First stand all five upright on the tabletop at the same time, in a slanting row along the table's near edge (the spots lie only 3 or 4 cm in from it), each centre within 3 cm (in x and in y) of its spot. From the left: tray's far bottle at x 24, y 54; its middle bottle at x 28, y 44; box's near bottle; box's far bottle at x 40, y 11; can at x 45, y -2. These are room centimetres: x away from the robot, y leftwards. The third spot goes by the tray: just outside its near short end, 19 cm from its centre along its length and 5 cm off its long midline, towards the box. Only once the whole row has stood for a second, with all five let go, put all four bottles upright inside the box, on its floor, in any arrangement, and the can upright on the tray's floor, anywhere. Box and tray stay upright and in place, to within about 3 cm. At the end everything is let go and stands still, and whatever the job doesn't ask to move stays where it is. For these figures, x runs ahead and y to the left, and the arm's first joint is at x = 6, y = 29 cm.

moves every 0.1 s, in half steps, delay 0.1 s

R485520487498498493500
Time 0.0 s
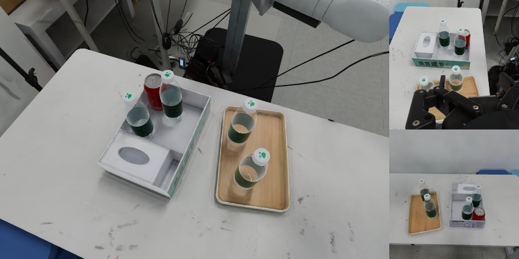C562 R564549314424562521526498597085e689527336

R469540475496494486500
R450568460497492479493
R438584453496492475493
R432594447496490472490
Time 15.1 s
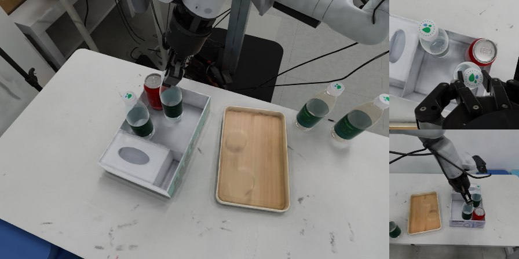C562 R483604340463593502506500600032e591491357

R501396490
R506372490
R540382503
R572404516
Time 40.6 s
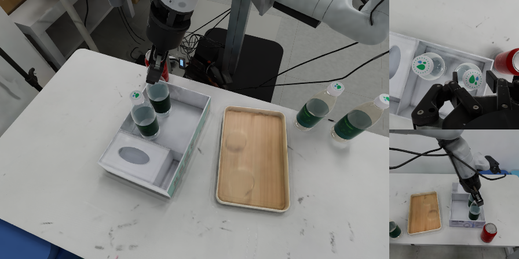C562 R472605344463593502506500600049e583494352

hold
hold
R506470500
R510442498
R546426493
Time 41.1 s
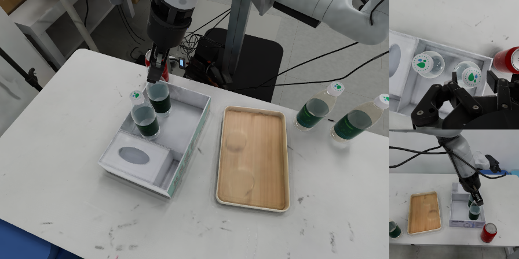C562 R473602344464593502506500600050e586494352

R584430489
R614444486500500503506
R622460483500500503506
R629474484500500500507
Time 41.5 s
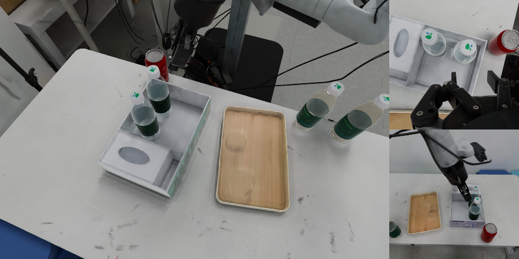C562 R491590342463593502506500600054e603490352

R629480484
R631482485
R630482487
R627482487
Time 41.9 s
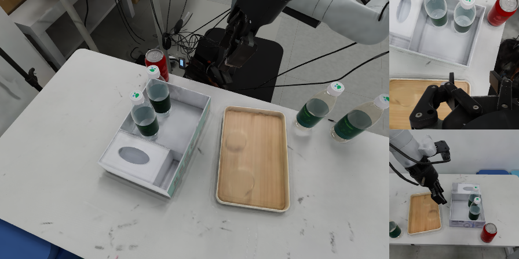C562 R517587339464593502506500600059e629490352

R628484485
R629484484
R628484485
R625486486
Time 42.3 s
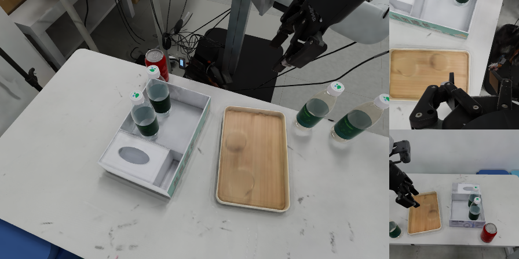C562 R544584336464593502506500600059e655497353

R625490486
R627500487
R627510487e613580512
R601534488e595578507
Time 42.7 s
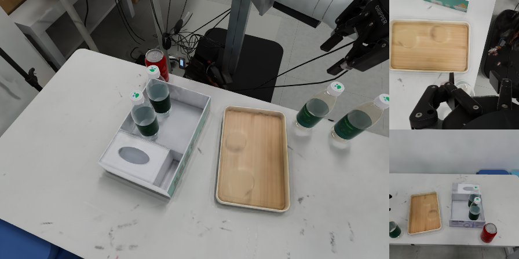C562 R570584332464593502506500600059e677510353

R577554491
R541558499
R513552501
R501530501
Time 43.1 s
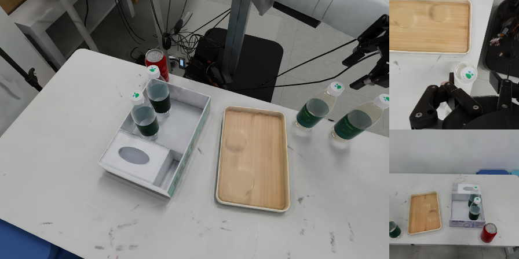C562 R583594331463593502506500600059e691522353

R501510501
hold
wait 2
R497524500
R496550502
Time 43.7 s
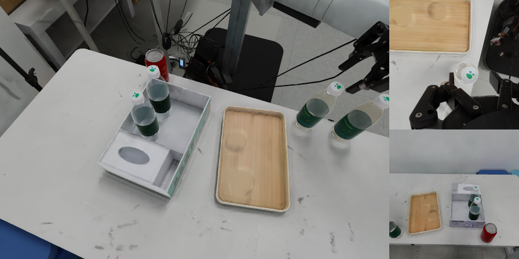C562 R583597331463593502506500600059e692523352

R497550503500500500492
R499536501500500500492
R500518500500500500464
R501506501500500500468
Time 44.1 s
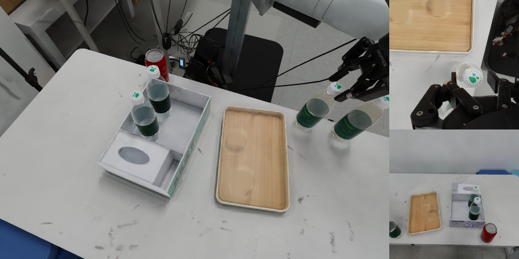C562 R583605331463593502506500600047e693525350

R500500500500500500480
R500500500500500500489
R500500500500500500489
R500500500500500500489
R497472500
R493446499
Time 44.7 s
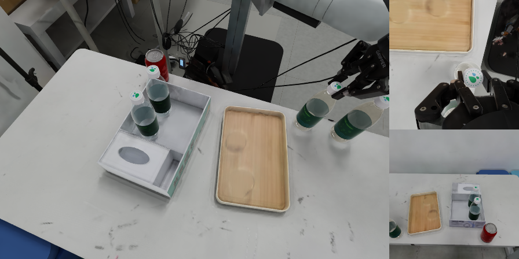C562 R583605331463593502506500600032e693524350

R454424491
R423418488
R397432483
R386450481
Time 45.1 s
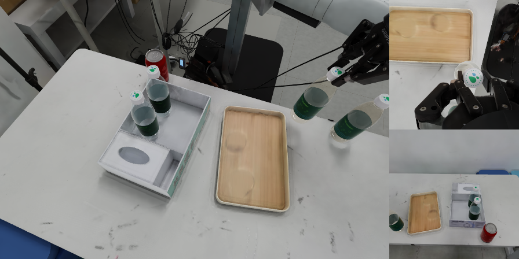C562 R572591330463593502506500600032e682514351

R380464482
R377470482
R377478482
R374480482
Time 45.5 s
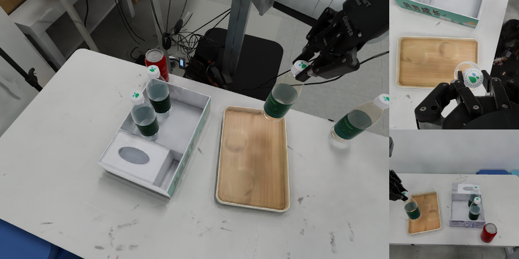C562 R548583326463593502506500600032e659500348

R373482483
R371482482
R373482483
R373480483
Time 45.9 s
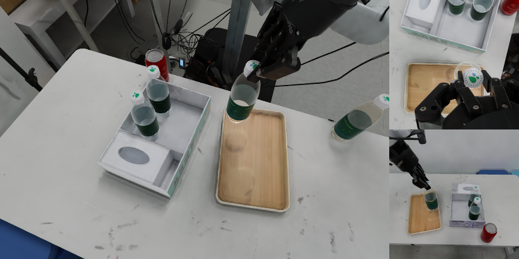C562 R523579322463593502506500600032e634493344

R373482483
R373482483
R377502485
R383520487
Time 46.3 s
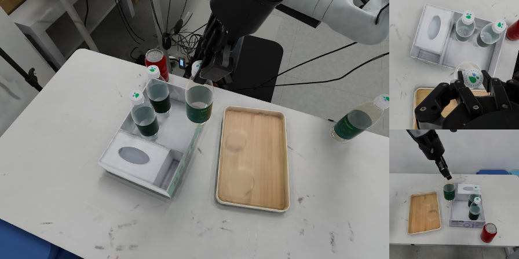C562 R498576319463593502506500600032e609493341

R422564492
R453596496
R486606501
R496600502
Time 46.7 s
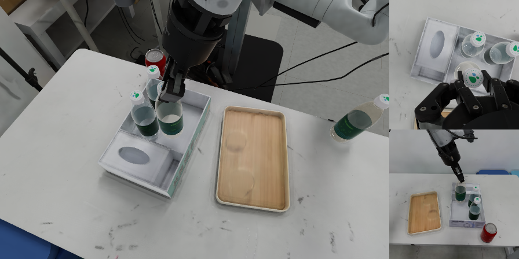C562 R484590317463593502506500600032e595496337

R501570501
R501546501
R499524501
R500516500
